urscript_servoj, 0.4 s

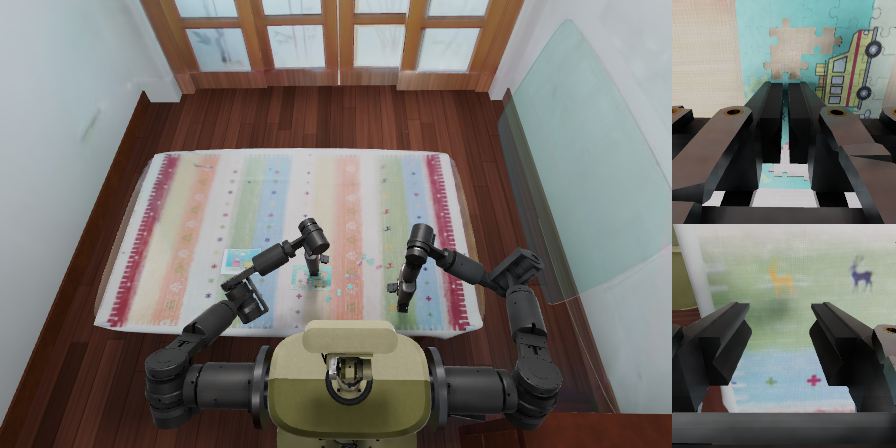R joints -27 77 28 -98 65 113 -14, 330 -182 88, 0 0 -100, 100 -6 0, 40. L joints -135 -104 150 -66 -33 100 30, 467 121 19, 1 -1 -100, -100 2 -1, 4. Camera -114 6 1331, 52 3 -86, 2 -100 -2
servoj([-0.4672, 1.3439, 0.4897, -1.7039, 1.1341, 1.9675, -0.2397]) # right
rq_move(122) # right
servoj([-2.3623, -1.8075, 2.6099, -1.1583, -0.5682, 1.7490, 0.5291]) # left
rq_move(242) # left

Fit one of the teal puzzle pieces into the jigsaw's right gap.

rq_move(116) # right
servoj([-2.3598, -1.8087, 2.6116, -1.1579, -0.5652, 1.7471, 0.5238]) # left
rq_move(173) # left
